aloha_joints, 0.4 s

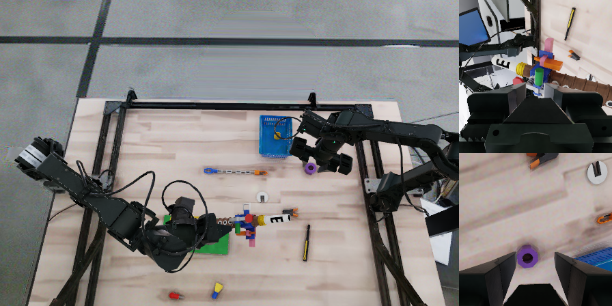R joints -30 82 51 -54 -10 78, 96 -233 84, -11 16 -98, 31 94 12, 46. L joints -33 91 74 -21 -41 -109, -143 39 272, 22 -86 -46, 2 47 -88, 22. Camera -296 25 1045, 42 0 -91, 1 -100 0
[-0.571, 1.582, 1.295, -0.373, -0.710, -1.897, 0.28, -0.519, 1.432, 0.885, -0.945, -0.166, 1.366, 0.58]

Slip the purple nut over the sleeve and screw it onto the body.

[-0.571, 1.582, 1.295, -0.373, -0.710, -1.897, 0.29, -0.519, 1.501, 0.898, -0.944, -0.068, 1.352, 0.59]
